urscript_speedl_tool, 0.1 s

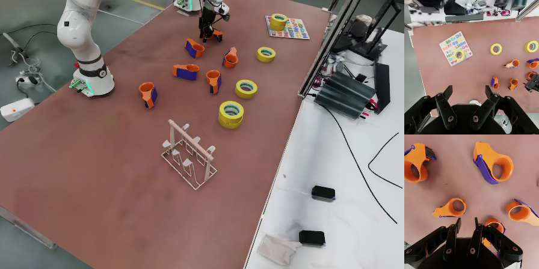R 51 726 1236, -16 99 -3, 42 4 -90, 42. L 460 321 1615, 0 100 2, -51 2 -86, 89. Camera 873, 5 80 60, 100 -6 0

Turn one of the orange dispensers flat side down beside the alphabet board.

speedl(in_tool([0.021, -0.037, 0.097, 0.05, -0.04, -0.09]), a=5) # right
rq_move(136) # right
speedl(in_tool([0.000, 0.000, 0.000, 0.00, 0.00, 0.00]), a=5) # left
rq_move(0) # left
